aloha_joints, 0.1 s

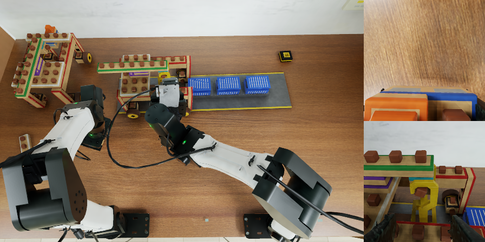R joints 53 109 66 21 44 19, 396 92 189, 96 12 -27, 11 -99 -6, 48. L joints 9 99 57 -45 -18 -66, 285 346 44, 1 31 -95, 97 -23 -6, 63. Camera 60 36 785, 36 1 -93, 0 -100 -1
[0.150, 1.720, 0.998, -0.788, -0.307, -1.159, 0.67, 0.928, 1.900, 1.156, 0.366, 0.769, 0.338, 0.51]

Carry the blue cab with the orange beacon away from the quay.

[0.207, 1.799, 1.109, -0.861, -0.398, -1.409, 0.23, 0.928, 1.900, 1.156, 0.366, 0.769, 0.338, 0.52]
